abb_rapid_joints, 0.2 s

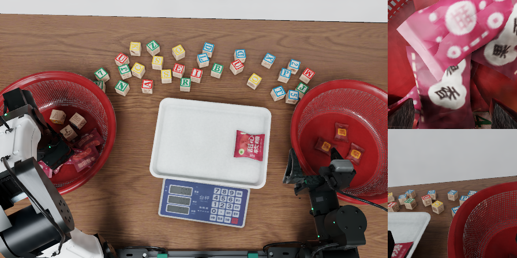R joints 3 0 2 -6 -1 6, 240 -237 186, 100 6 -7, 5 -99 -9, 100. L joints 27 102 63 -47 -1 -107, 282 402 49, 6 5 -100, 70 71 7, 62. Camera 27 70 913, 35 -4 -94, -1 -100 4
T_ROB_R: MoveAbsJ [2.9,0.3,1.5,-5.7,-1.4,5.5], vmax, fine, tool0;
T_ROB_R: g_MoveTo 100.4;
T_ROB_L: MoveAbsJ [26.9,101.8,63.2,-47.3,-1.0,-107.3], vmax, fine, tool0;
T_ROB_L: g_MoveTo 62.4;

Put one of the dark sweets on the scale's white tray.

T_ROB_L: MoveAbsJ [27.1,103.3,60.9,-46.7,-1.0,-108.7], vmax, fine, tool0;
T_ROB_L: g_MoveTo 64.4;
